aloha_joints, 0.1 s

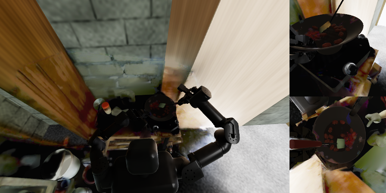R joints -126 -70 100 -102 -41 70 70, 492 -360 341, 28 31 -91, 79 -62 4, 17. L joints -57 29 -57 -108 -31 3 -65, 488 -82 194, 35 -62 -70, -34 62 -71, 6. Camera -65 -17 1179, 62 -4 -78, -10 -99 -3
[-0.995, 0.513, -1.001, -1.888, -0.534, 0.048, -1.127, 0.06, -2.206, -1.218, 1.748, -1.779, -0.708, 1.226, 1.227, 0.18]

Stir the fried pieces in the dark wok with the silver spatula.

[-0.995, 0.513, -1.001, -1.888, -0.534, 0.048, -1.127, 0.00, -2.224, -1.253, 1.769, -1.793, -0.672, 1.209, 1.263, 0.00]
